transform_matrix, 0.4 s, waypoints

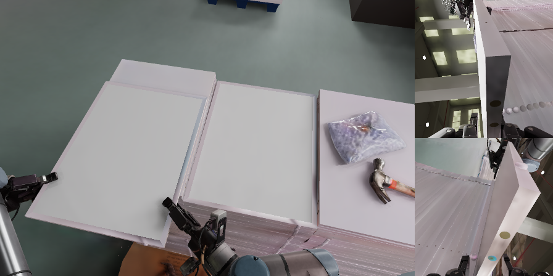R 367 161 57, 58 82 0, -25 17 95, 44. L 364 513 57, 65 -76 -3, 4 8 -100, 26. Camera 132 10 768, 55 12 -83, 21 -98 0
right matrix: -0.778 -0.250 0.576 0.367 0.549 0.174 0.817 0.161 -0.304 0.953 0.002 0.057; gripper: 0.044
left matrix: -0.755 0.044 0.655 0.364 -0.651 0.075 -0.755 0.513 -0.083 -0.996 -0.028 0.057; gripper: 0.026

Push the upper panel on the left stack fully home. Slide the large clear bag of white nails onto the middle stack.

right matrix: -0.827 -0.196 0.526 0.353 0.515 0.108 0.850 0.107 -0.224 0.974 0.012 0.068; gripper: 0.084
left matrix: -0.625 0.041 0.779 0.311 -0.774 0.092 -0.626 0.563 -0.097 -0.995 -0.026 0.058
